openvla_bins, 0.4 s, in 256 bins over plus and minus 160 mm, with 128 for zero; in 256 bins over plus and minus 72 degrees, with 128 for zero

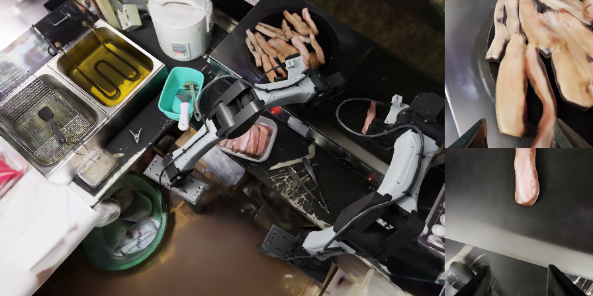R 454 -35 830, 12 -1 99, 93 34 -11, 41. L 205 -239 952, -30 -55 78, 93 -35 10, 48. Camera 1007, 0 -33 -94

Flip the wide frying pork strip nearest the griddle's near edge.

128 128 128 128 128 128 109 129 128 127 129 128 128 125
